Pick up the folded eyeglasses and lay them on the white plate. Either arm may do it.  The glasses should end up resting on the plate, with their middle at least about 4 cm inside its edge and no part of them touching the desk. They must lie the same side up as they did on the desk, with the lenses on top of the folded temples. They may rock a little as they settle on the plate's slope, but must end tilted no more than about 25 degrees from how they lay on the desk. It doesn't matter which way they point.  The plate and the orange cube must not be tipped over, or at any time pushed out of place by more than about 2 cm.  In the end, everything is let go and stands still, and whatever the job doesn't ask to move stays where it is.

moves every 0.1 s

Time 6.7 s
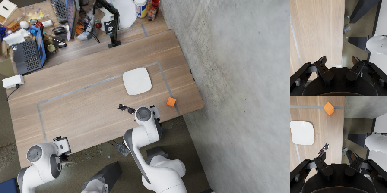C578 R495794277499600500535501406085e535710166 L375795236499600500536501407085e417710124

R489508507500505500500
R479516514500510500500
R471522520500510500500
R473521520500509500500
R476516518500508500500
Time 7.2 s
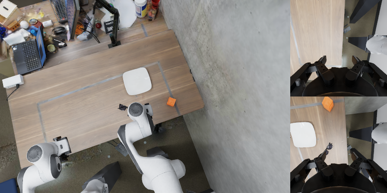C578 R484802285499600501520501402085e529705178 L375795236499600500536501407085e417710124

R477518516500508500494
R476520517500509500494
R477521517500508500500
R477521517500508500500
R477522517500508500500
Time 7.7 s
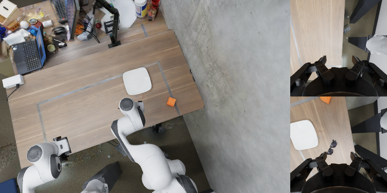C578 R473812293500600500505500400079e522702194 L375795236499600500536501407085e417710124

R478523516500508500500
R479524516500508500500
R480524516500508499500
R481525515500508499500
R481527515500508500495
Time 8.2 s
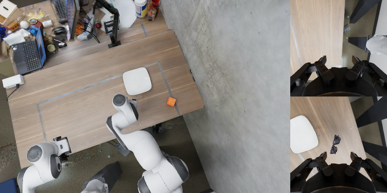C578 R462825300500600500490500400078e514704211 L375795236499600500536501407085e417710124

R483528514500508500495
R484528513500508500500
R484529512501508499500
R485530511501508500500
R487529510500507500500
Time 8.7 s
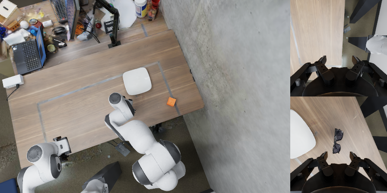C578 R454840305500600500476500403074e508708226 L375795236499600500536501407085e417710124

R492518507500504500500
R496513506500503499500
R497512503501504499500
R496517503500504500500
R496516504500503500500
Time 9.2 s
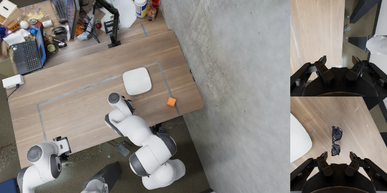C578 R452849307500600499469500405074e505712234 L375795236499600500536501407085e417710124

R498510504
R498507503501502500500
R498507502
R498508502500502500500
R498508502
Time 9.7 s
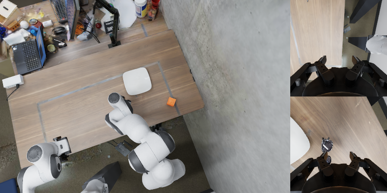C578 R451852307500600500466500406074e504713236 L375795236499600500536501407085e417710124

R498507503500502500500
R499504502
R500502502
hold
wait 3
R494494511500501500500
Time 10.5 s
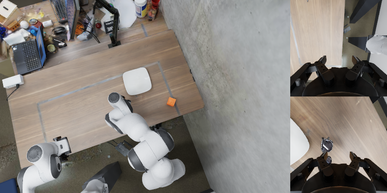C578 R450853309500600500465500406074e503715238 L375795236499600500536501407085e417710124

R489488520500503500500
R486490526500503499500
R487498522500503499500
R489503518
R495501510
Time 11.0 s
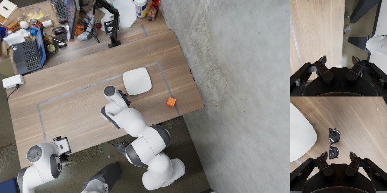C578 R444851319500600500460500408074e500719243 L375795236499600500536501407085e417710124

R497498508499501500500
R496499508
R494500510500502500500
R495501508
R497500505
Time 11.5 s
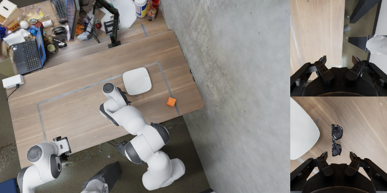C578 R442851324500600501459501409074e499721245 L375795236499600500536501407085e417710124

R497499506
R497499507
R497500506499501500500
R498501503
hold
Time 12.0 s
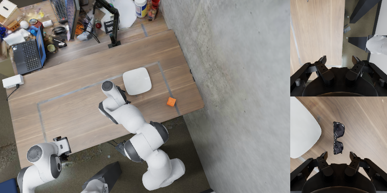C578 R441851326500600500458500409074e498722247 L375795236499600500536501407085e417710124

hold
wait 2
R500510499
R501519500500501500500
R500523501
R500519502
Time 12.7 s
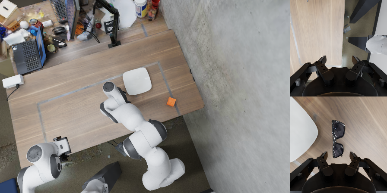C578 R441858326500600499457499410074e497725250 L375795236499600500536501407085e417710124

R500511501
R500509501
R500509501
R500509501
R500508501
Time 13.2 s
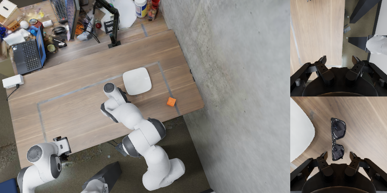C578 R441863326500600499457500410074e496727252 L375795236499600500536501407085e417710124

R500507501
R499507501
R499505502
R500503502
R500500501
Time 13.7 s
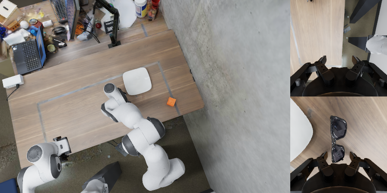C578 R441865326500600500457500410074e495729253 L375795236499600500536501407085e417710124

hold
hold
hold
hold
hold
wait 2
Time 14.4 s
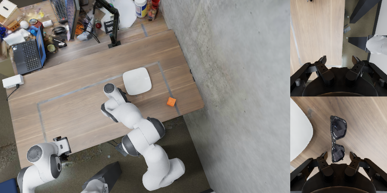C578 R441865326500600500457500410074e495729253 L375795236499600500536501407085e417710124

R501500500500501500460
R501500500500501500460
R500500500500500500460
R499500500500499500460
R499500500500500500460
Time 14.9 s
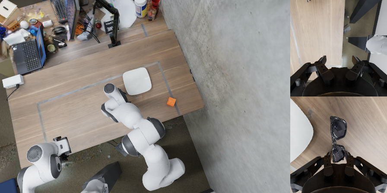C578 R441865326500600500456500410042e495729253 L375795236499600500536501407085e417710124

R500500500500500500460
R500501500500500500460
R500501500500500500460
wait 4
R500492501
R500484501
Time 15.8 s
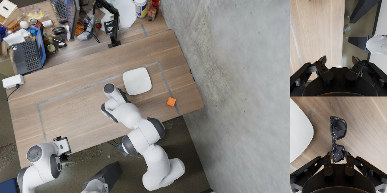C578 R441864327500600501456501410042e495728252 L375795236499600500536501407085e417710124

R505471507
R510465511
R517475521
R520488526
R520496528
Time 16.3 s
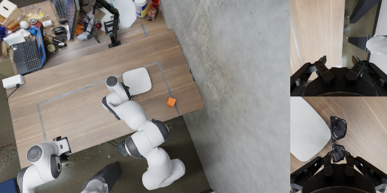C578 R449852336501600501456501410042e500724250 L375795236499600500536501407085e417710124

R511497517
R510496517
R514499521
R522500531
R516500521
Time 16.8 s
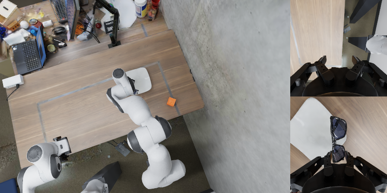C578 R458851348501600501456501410042e502728255 L375795236499600500536501407085e417710124

R510500517
R511500520
R521500531499499501490
R516500522
R510506516
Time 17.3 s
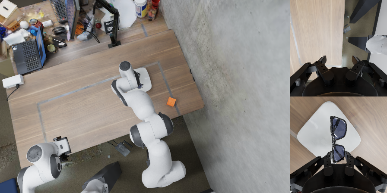C578 R466852358500600500456500410042e505733260 L375795236499600500536501407085e417710124

R506510514
R512513519
R513510517
R506505510
R500505504
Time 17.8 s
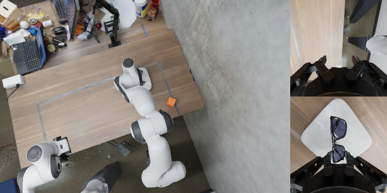C578 R471857365500600500456500410042e505739265 L375795236499600500536501407085e417710124

R500508502
R501509502
R500507503
R500506502
R500506502
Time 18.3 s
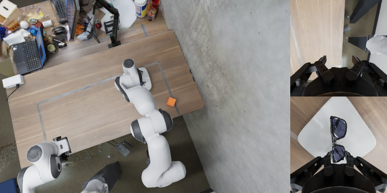C578 R471861365500600500457500410042e505741267 L375795236499600500536501407085e417710124

R500507502
R500504502
hold
hold
hold
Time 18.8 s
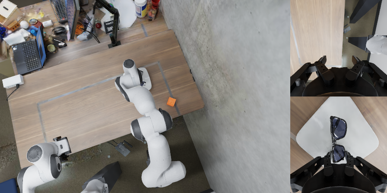C578 R471863366500600500457500410042e505742267 L375795236499600500536501407085e417710124

hold
hold
hold
hold
R499500500500500500524
R499500500500500500524
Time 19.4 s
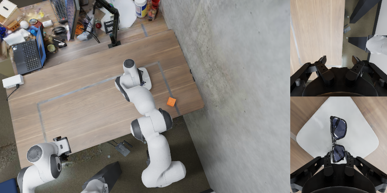C578 R471862366500600500457500410046e505742267 L375795236499600500536501407085e417710124

R500500500500500500530
R500500500500500500523
R500493500500500500527
R500486500500500500518
R500470499500500500510
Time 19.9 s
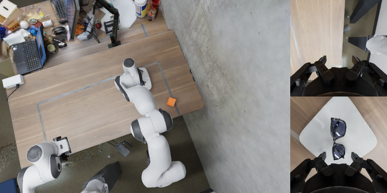C578 R471859367500600500457500410084e505740266 L375795236499600500536501407085e417710124

R500459498
R500454497
R500455497
R501465498
R500472499
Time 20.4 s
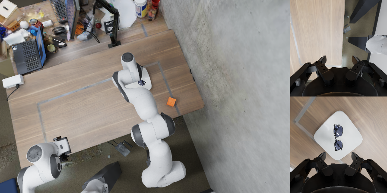C578 R471837366500600500457500410085e507732260 L375795236499600500536501407085e417710124

R500487499
R500497499
R500502499
hold
hold
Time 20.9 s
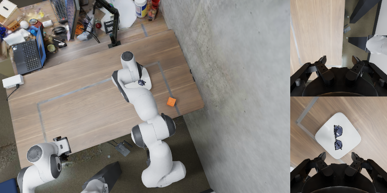C578 R471835366500600500457500410085e507731259 L375795236499600500536501407085e417710124

hold
hold
hold
hold
hold
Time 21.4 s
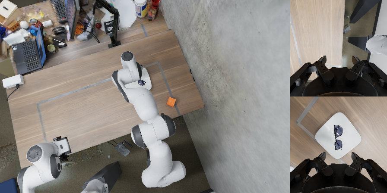C578 R471835366500600500457500410085e507731259 L375795236499600500536501407085e417710124

hold
hold
hold
hold
hold
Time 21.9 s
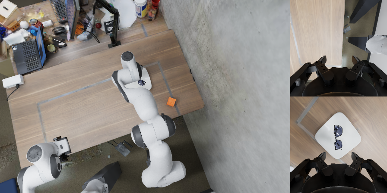C578 R471835366500600500457500410085e507731259 L375795236499600500536501407085e417710124

done
